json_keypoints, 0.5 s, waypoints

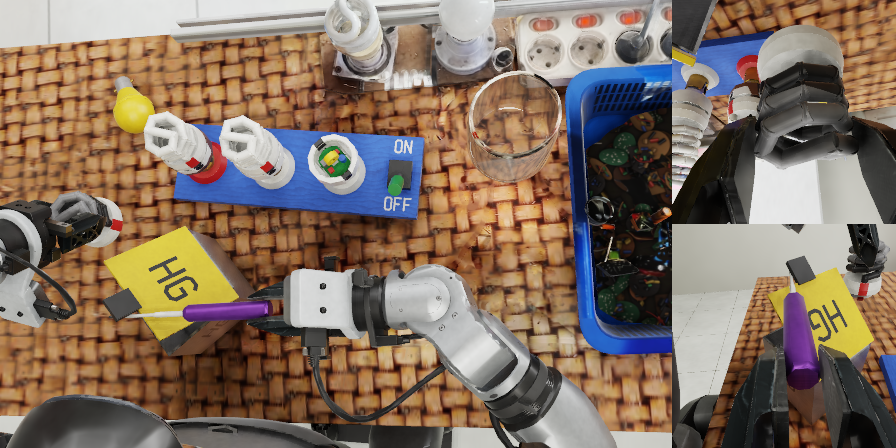R 159 -3 195, -7 98 -18, 100 6 -5, 18. L 253 209 184, 41 -9 -91, 22 98 0, 52. Camera 145 -202 853, 15 19 -97, 4 -98 -18
{"right": {"points": [167.6, -120.6, 216.6, 140.4, -4.0, 195.8, 177.9, -1.7, 194.1]}, "left": {"points": [203.2, 219.7, 292.4, 260.5, 244.3, 183.7, 244.8, 173.7, 183.5]}}

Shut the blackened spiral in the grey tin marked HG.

{"right": {"points": [173.1, -150.3, 197.7, 162.5, -30.2, 199.1, 185.8, -30.4, 198.8]}, "left": {"points": [202.5, 220.0, 293.2, 258.7, 238.4, 184.5, 245.4, 179.7, 184.4]}}
